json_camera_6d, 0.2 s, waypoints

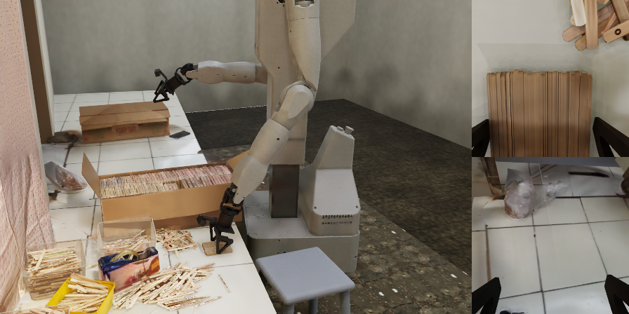R -393 -298 2358, -80 54 25, -6 -48 87, 89. L -76 339 1842, -33 90 27, -25 -36 90, 89. Base. Camera 969, 0 -94 -34
{"right": {"position": [-0.393, -0.298, 2.358], "rotation": [-0.595, -0.686, -0.419, -0.058, -0.483, 0.873], "gripper": 0.089}, "left": {"position": [-0.076, 0.339, 1.842], "rotation": [-0.910, -0.231, -0.345, -0.248, -0.362, 0.898], "gripper": 0.089}, "base": [0.000, 0.000, 0.000]}

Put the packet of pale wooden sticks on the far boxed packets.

{"right": {"position": [-0.393, -0.298, 2.358], "rotation": [-0.594, -0.686, -0.419, -0.058, -0.483, 0.873], "gripper": 0.089}, "left": {"position": [-0.076, 0.339, 1.845], "rotation": [-0.912, -0.232, -0.338, -0.246, -0.349, 0.904], "gripper": 0.089}, "base": [0.000, 0.000, 0.000]}
